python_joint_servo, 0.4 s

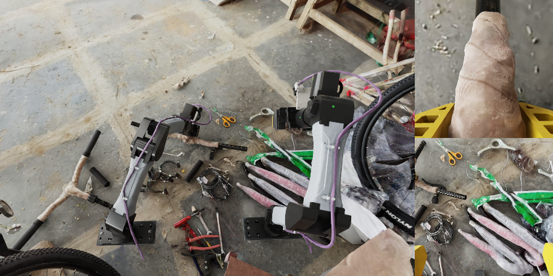R joints -13 77 97 -83 -6 -10, 277 -317 488, 47 0 -88, -3 -100 -1, 93. L joints -25 153 105 -17 -4 -9, 513 44 59, 40 -11 -91, -26 -96 0, 46. Camera -130 -30 1123, 49 -1 -87, -3 -100 -1
right.servo_j([-0.233, 1.349, 1.696, -1.442, -0.105, -0.176])
right.gripper.move(0.093)
left.servo_j([-0.436, 2.677, 1.829, -0.297, -0.066, -0.154])
left.gripper.move(0.046)

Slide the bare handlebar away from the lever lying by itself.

left.servo_j([-0.403, 2.720, 2.018, -0.374, -0.133, -0.303])
left.gripper.move(0.000)
